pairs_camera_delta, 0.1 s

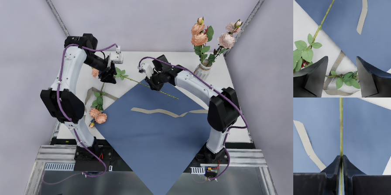R 31 -58 851, -52 13 84, 48 -78 41, 5. L -162 -104 755, 72 33 62, 4 86 -51, 51. Camera 842, -1 -49 -87

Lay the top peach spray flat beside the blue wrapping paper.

R: position x=-16 y=-3 z=-16 rotation rx=-1.1 ry=-10.5 rz=-14.7 grip=-5 | L: rotation rx=+0.1 ry=-0.1 rz=+0.1 grip=-1
